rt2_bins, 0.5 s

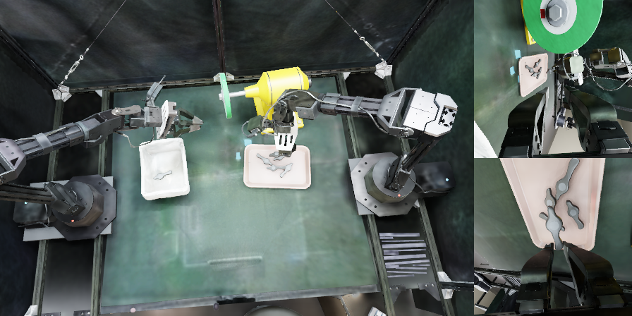R 109 -178 85, -34 -8 -94, 92 -23 -32, 13. L 181 87 190, 7 -91 -41, 7 -41 91, 22. Camera -221 -6 1044, 32 -1 -95, -7 -100 -1

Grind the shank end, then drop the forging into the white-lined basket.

0 150 172 162 139 110 137 255 131 118 126 110 127 130 158
